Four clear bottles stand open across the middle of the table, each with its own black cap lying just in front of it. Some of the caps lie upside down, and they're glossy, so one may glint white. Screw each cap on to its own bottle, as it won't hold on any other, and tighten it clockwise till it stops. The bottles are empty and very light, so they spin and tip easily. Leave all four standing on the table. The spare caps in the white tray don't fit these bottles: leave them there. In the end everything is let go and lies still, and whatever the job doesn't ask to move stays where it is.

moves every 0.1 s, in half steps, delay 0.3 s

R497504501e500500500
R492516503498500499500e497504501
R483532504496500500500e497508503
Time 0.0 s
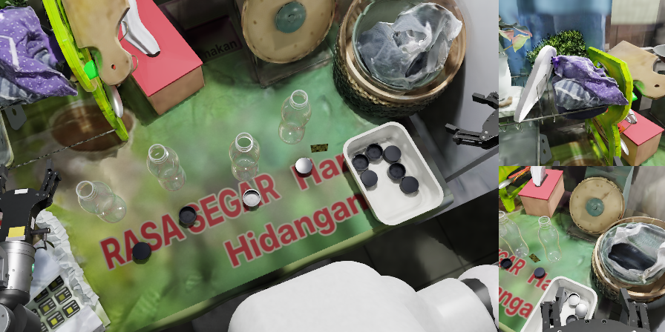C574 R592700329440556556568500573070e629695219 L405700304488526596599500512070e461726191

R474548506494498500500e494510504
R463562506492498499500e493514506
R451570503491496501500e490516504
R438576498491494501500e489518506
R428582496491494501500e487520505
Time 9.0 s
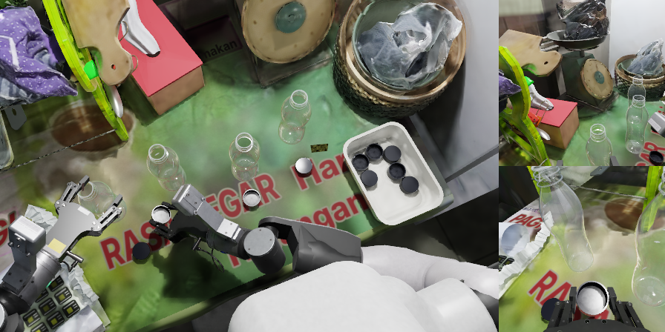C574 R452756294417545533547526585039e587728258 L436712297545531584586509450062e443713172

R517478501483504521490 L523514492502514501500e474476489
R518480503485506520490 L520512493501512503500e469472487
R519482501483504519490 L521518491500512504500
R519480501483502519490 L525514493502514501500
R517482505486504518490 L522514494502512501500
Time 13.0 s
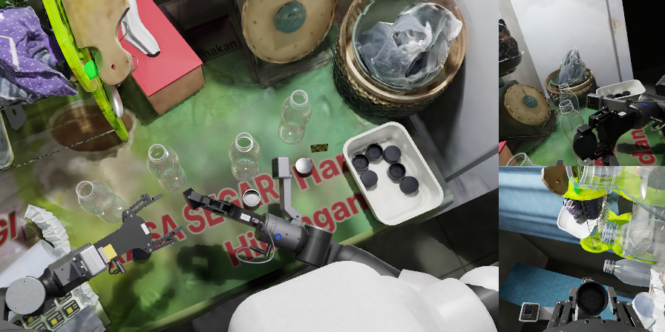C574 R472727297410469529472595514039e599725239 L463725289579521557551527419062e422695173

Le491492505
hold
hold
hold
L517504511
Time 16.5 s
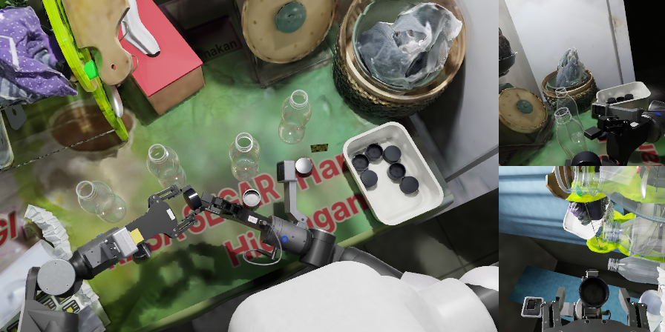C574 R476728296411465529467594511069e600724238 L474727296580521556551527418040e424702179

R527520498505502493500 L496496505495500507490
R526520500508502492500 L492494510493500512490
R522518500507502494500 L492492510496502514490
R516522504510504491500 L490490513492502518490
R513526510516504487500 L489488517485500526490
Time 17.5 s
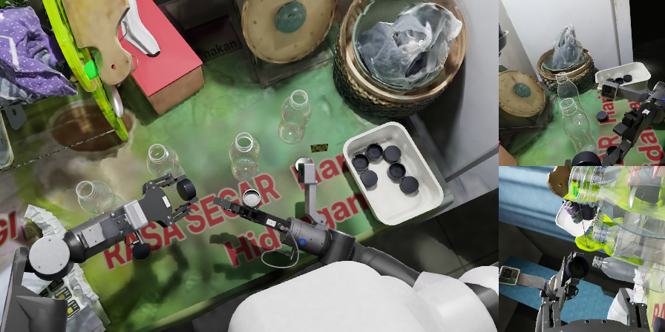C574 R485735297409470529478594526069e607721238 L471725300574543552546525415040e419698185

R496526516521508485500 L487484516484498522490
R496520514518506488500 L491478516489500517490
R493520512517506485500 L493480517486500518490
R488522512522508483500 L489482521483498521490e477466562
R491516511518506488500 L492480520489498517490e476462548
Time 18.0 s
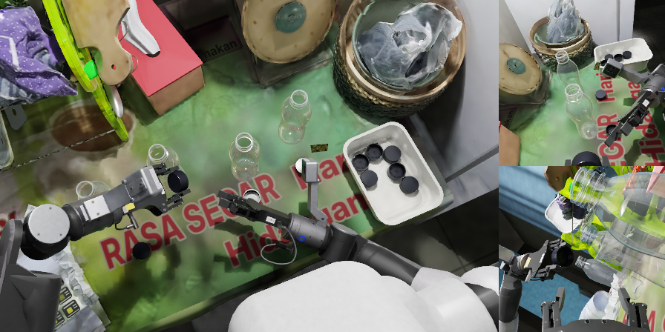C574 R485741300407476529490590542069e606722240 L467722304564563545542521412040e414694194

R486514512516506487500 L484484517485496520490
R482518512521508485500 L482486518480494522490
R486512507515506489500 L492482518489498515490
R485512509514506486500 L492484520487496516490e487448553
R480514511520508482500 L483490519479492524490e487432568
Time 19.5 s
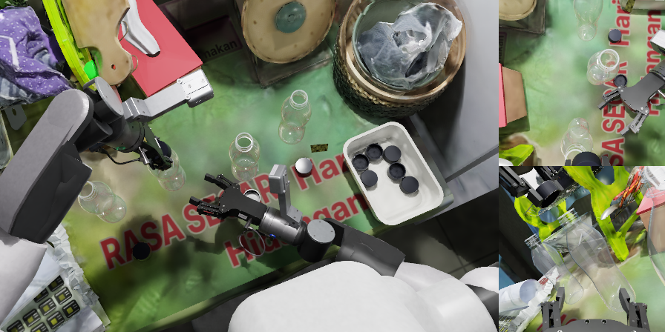C574 R473751307409499540534554577069e600725244 L459717316517598511549502413040e411659237

R486500507513506484500 L489508511490496513490
R487496505514506486500 L490506509491498511490
R490500504508504490500 L491504507494498508490
R490500504508502490500 L494502504
R491500505510504487500 Le507474503
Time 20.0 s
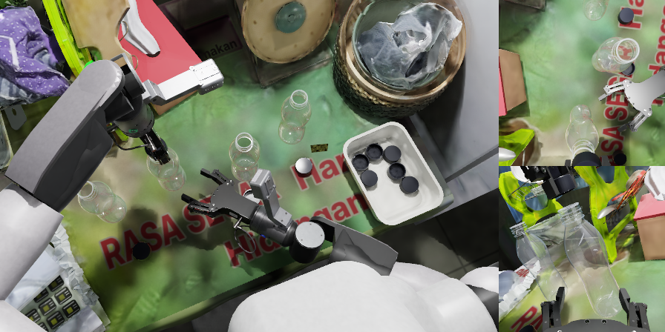C574 R469751309412507546545537581069e598726244 L456719319503600502552500414040e416649246

R490496504509504489500 Le508468501
R490496502508502490500 L490496502
R495498502507502494500 L495498502
R495498502505502493500
R494500504506504492500 Le508474501
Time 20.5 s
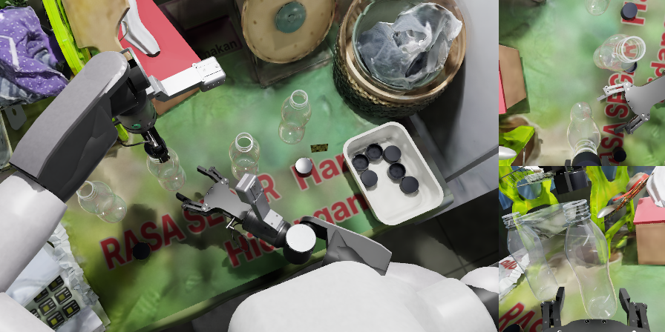C574 R467751311414512550551525582069e596726245 L456720319501600500552500415040e419643248

R494496504508504492500 Le510468502
R495498502508502492500 L490496502
R494498504506502492500
R494498504506502492500
R494496504506502492500 Le513466501
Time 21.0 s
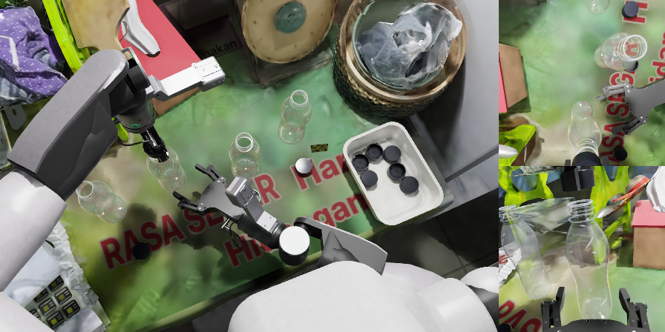C574 R466751312417515553555516582069e594727245 L455720320500600500552500415040e420640248

R494500504506502492500 Le514462502
R494498504508502492500 L493498501
R495498502508502492500
R495498502506504492500 L503502499
R494498504506504492500 Le516468502
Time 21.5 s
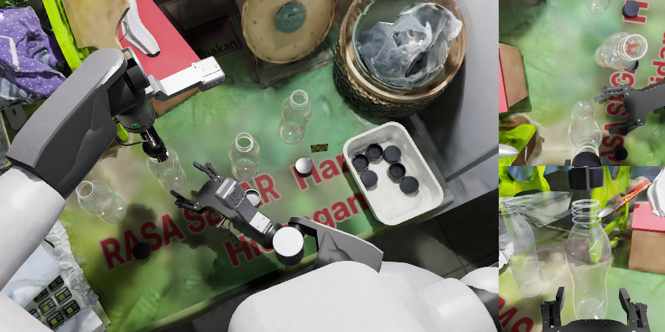C574 R465751313419519556558507581069e593727246 L455720320500600500552500415040e421636248

R495498502 Le514468502
L492496503
hold
hold
hold
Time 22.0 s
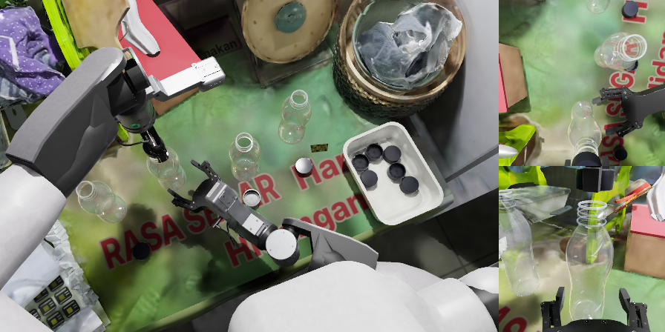C574 R464751313421521558560500580069e591728247 L455720320500600500552500415040e423633248

hold
hold
hold
hold
hold
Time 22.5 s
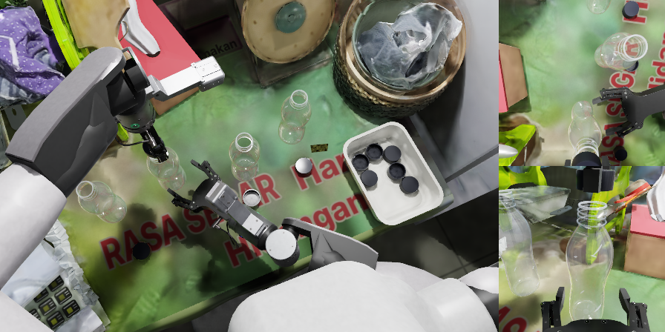C574 R464751313422521558560500580069e591728247 L455720319500600500552500415040e423632248

R491504505 L501502498
R481508509 L502504496
R477508514 L502506494
R480506511 L502506494e508486501
R482506512 L502506496e510484502
R482506512 L496502498
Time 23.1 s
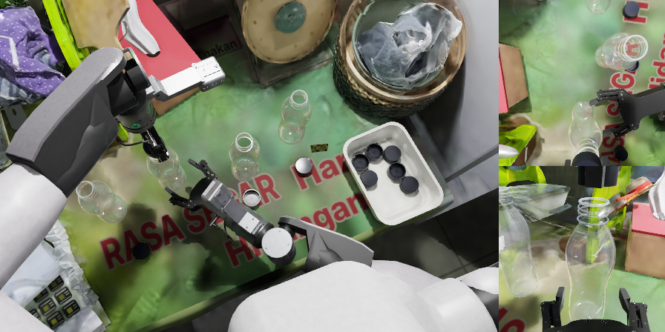C574 R461752315422521559560500580069e589728248 L456720320500600500552500415040e423632248

R482506512 L501504498
R485506511 L503504499
R485506509 L501504498
R488504508 L501504498e509488504
R488502508e493500521 L501506498e512484503
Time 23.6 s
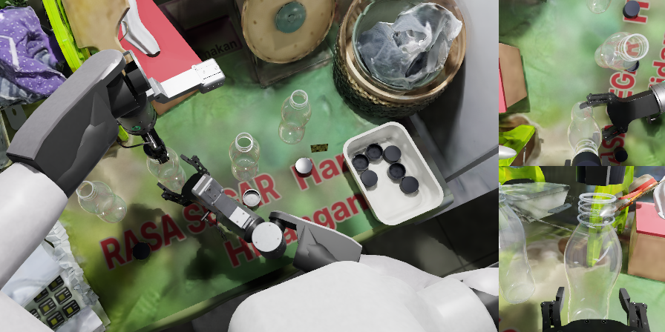C574 R457755318422521559560500580069e584729250 L456721319500600500552500415040e424630248

R491502505e497498523
R493500506 L498502499
R493502506 L500504500
R496500505499500502460 L503504499
R497498501499500502460 L503504499
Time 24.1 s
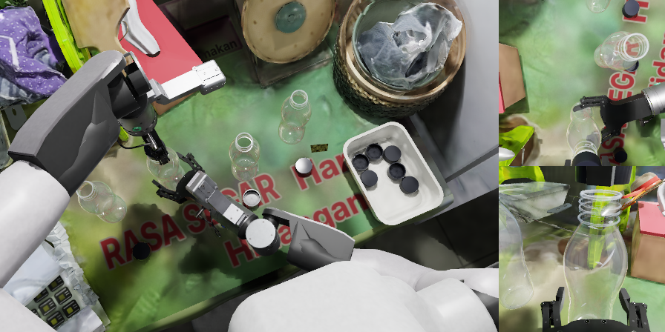C574 R454756319422521558560500580069e581729253 L456722319500600500552500415040e425628249

R500498500500500500460 L501508498500500500506e509492504
R500498500500500500460e505498513 L501510498e509492504
R499498502500500500460e505498515 L496508498
R500498500 L501508498
L503508497
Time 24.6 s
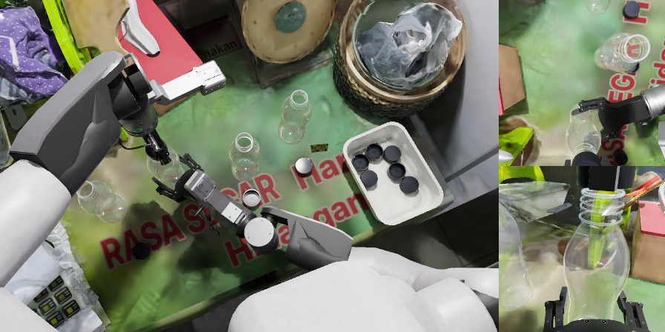C574 R454756320422521558560500580061e581729254 L456723319501600501553500415040e426628249

L503510497
L502510496
L501508498
L501508498
L501508498
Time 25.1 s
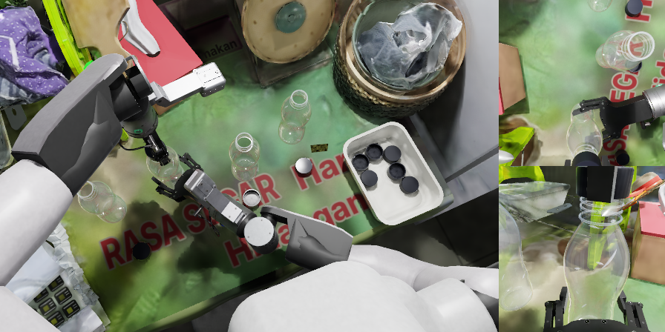C574 R453756320422521558560500580061e581729256 L456724319500600501553501415041e426628249

Re504498512 L501508498
Re505498515 L501510498
L501508498
L501504498497524501500e507492503
L501504498497546501500e508490501
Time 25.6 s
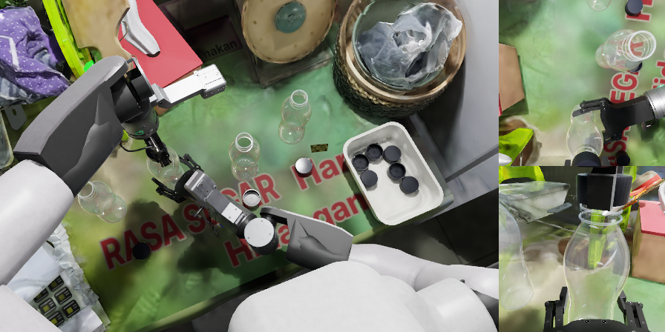C574 R454756320422521558560500580061e581729257 L456726319500600501552501415041e426628250

L500504496500552500500
L500504496500552500500
L500504496500554500500
L500504496500554500500
L499502497500528500500e494510500
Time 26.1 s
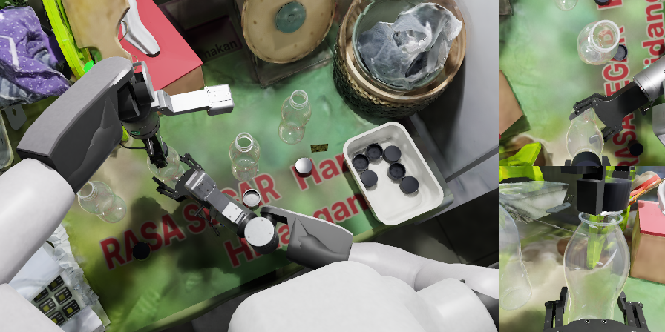C574 R454756320422521559560500580061e582728257 L456726319500600500522500403041e427627250

Le494510500
hold
hold
hold
L501502498500532500500
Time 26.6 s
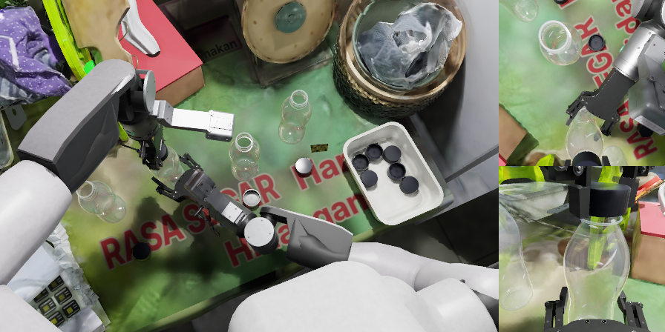C574 R453756320422521558560500580061e582728258 L456727319500600500494500400041e427627249

L501502498500566500500
L499502497498574499500
L498502499500572500500
L500502500499572502500
L500502500500572500500e496516505
L500502500500572500500e492520503
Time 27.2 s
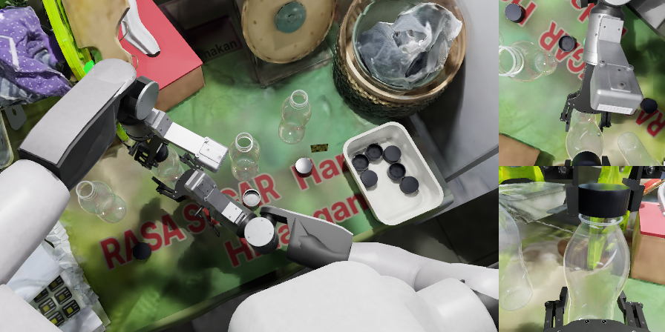C574 R454756320422521558560500580061e582728258 L456727318500600500450501413041e427628250

L502502501501572498500
L502502501501572498500
L502502501499570497500
L502502501498560499500
L504502502499550497500
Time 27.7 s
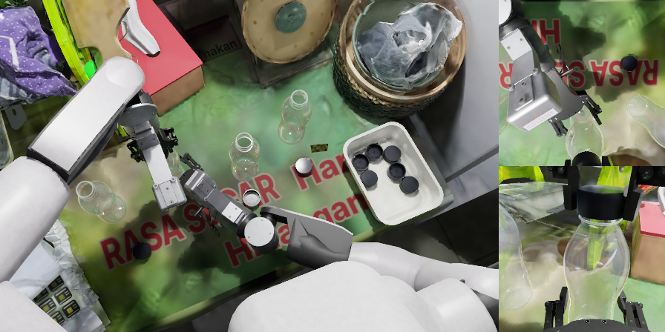C574 R454756320422521558560500580061e582728258 L455728318499600500406499466041e426631251

L504502502501544498500
L504502502501538498500
L504502500499536497500
L499500497497540501500e540442512
L500498496497526501531e531458509
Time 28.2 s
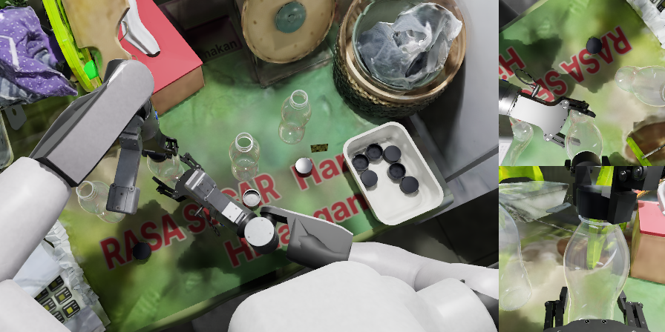C574 R454756320422521559560500580061e582728258 L455728318500600501401500517040e424637252

L500494496499510502531
L496462500501502503521
R503502503 L500430500500500500505
R503500503 L498448504e524454490
R501502503 L491480505
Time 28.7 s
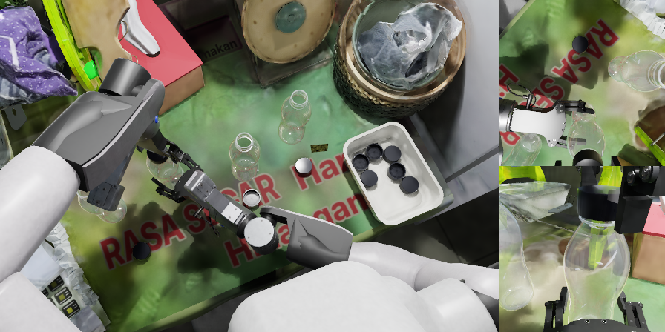C574 R453756320421521558559500580061e582728258 L455727318500600500407500536067e430628253

L496500500
hold
hold
hold
L492516477500490500491
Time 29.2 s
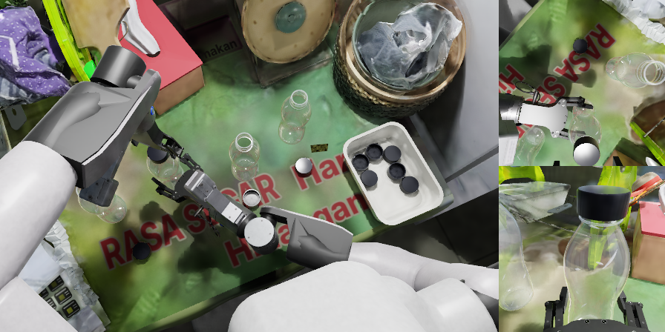C574 R453756320421521558560500580061e582728258 L455719318501600500407501536070e433621251

L483532452503480499491
L474540437501476498494
L482524460498486499500
L484526461500486500500e463518474
L483536452503478499500e449526461
L485548437500476496500
L492530462499486497500
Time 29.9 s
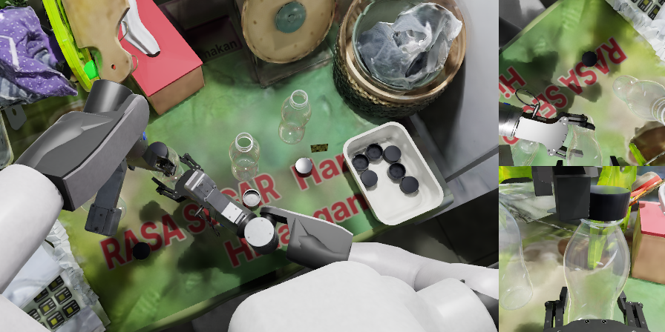C574 R454756320422521558560500580061e582728258 L452726309501600502402501521062e429619246

L489530463499486497500e464530472
L487540458503478499500e451544460
L491550444500474496500
L492550447499474497500
L487554449500472500500e460552462
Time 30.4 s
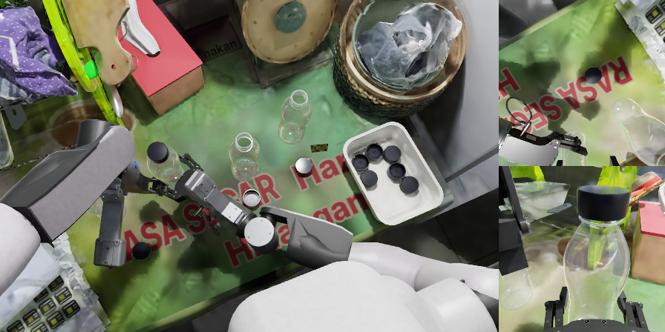C574 R454756320422521558560500580061e582728258 L447735299501600504400501503062e420624237

L491546455498478499500e459562459
L499548456497472497500
L495550461499468497500
L497536466498480499500e478548469
L496530472498478499500e477554467
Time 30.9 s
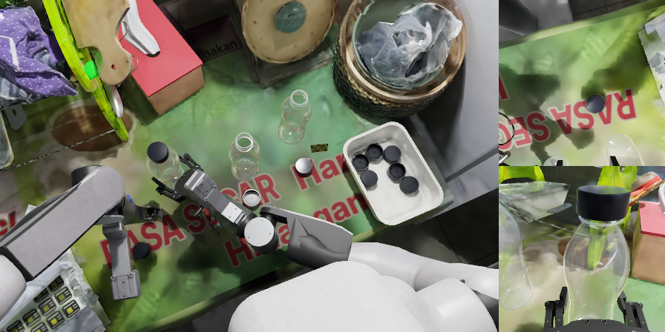C574 R454756320422521558560500580061e582728258 L444747288500600505402501479062e410635228

L501530477499472497500
L499528476496478498500
L498522480496480498500e490538478
L495520481496478498500e487544473
L502518484497478497500
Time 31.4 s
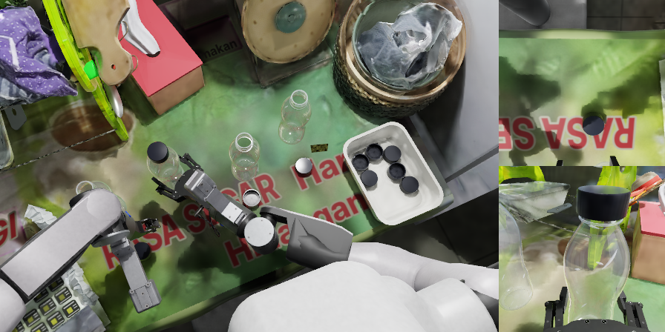C574 R454756320422521558560500580061e582728258 L442756281499600505410501456062e406645222

L501514487496484498500
L498510488496484498500
L496510490496480498500e495518485
L494510489496478498500e496520483
L498510488499482497500
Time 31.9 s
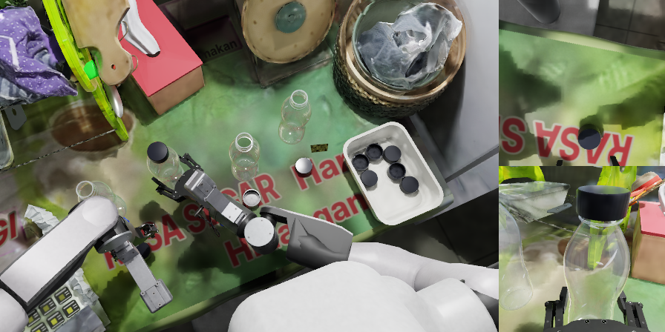C574 R454756320422521558560500580061e582728258 L441760278499600502419501441062e404651219

L499506493500492500500
L502502496
hold
hold
L503524497
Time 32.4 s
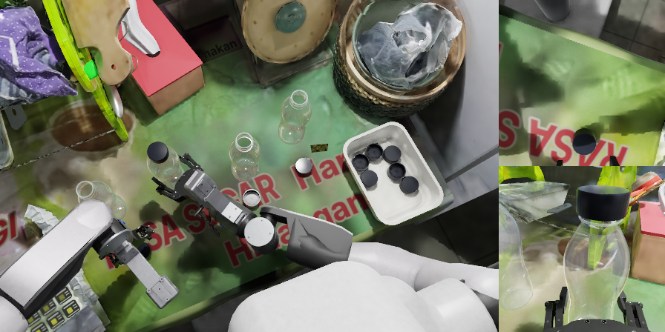C574 R454756320422521558560500580061e582728258 L440762276500600501428500431062e404654217

L503548497
L502554494
L500550494
L499542497
L499536497e503528508
L499520497498500499460e500520500
